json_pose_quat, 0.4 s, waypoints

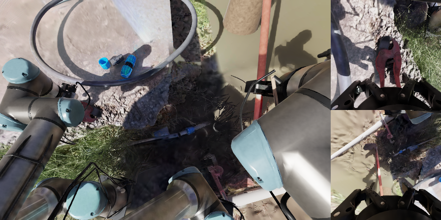R 373 -286 613, 49 -2 -87, 3 100 -1, 88. L 319 440 394, 6 20 -98, -100 4 -5, 88. Camera 100 -105 1033, 39 18 -90, 20 -97 -11
{"right": {"position": [0.373, -0.286, 0.613], "rotation": [0.255, 0.013, 0.967, -0.008], "gripper": 0.088}, "left": {"position": [0.319, 0.440, 0.394], "rotation": [0.091, -0.692, 0.715, 0.053], "gripper": 0.088}}

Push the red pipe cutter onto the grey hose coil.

{"left": {"position": [0.320, 0.443, 0.382], "rotation": [0.087, -0.695, 0.712, 0.051]}}
